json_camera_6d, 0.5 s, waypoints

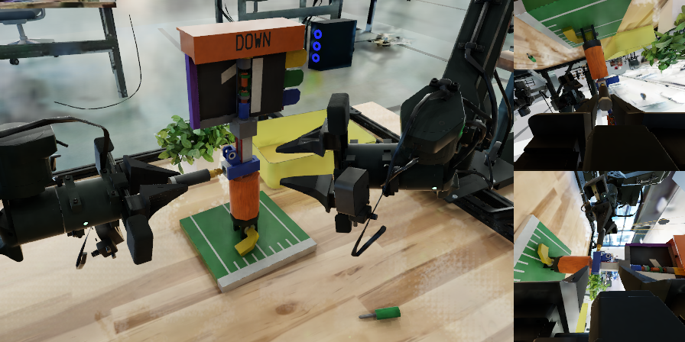R 40 -8 513, -94 -1 33, -16 -86 -48, 44. L -109 16 516, 84 -20 51, -49 -67 55, 18. Camera 452, 0 -83 -55
{"right": {"position": [0.040, -0.008, 0.513], "rotation": [-0.292, 0.506, -0.812, -0.158, -0.863, -0.480], "gripper": 0.044}, "left": {"position": [-0.109, 0.016, 0.516], "rotation": [-0.232, 0.714, 0.661, -0.492, -0.672, 0.554], "gripper": 0.018}}

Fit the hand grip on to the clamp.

{"right": {"position": [0.040, -0.008, 0.513], "rotation": [-0.293, 0.504, -0.812, -0.157, -0.863, -0.479], "gripper": 0.044}, "left": {"position": [-0.099, 0.013, 0.519], "rotation": [-0.235, 0.719, 0.654, -0.490, -0.669, 0.559], "gripper": 0.000}}
